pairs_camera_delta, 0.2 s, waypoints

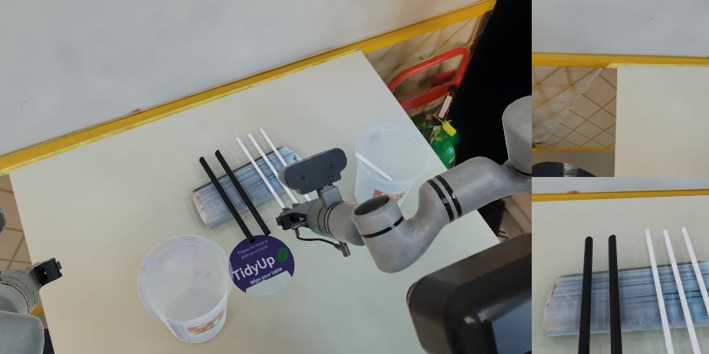R 48 59 1020, -30 -2 95, 89 -37 28, 15. L -307 126 752, -25 -1 97, 90 -37 23, 19. Camera 973, 0 -53 -85

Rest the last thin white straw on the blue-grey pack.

R: position x=+25 y=-34 z=-41 rotation rx=-13.4 ry=-0.3 rz=+18.1 grip=+1 | L: position x=+0 y=+0 z=+0 rotation rx=+0.0 ry=-0.1 rz=+0.0 grip=+1
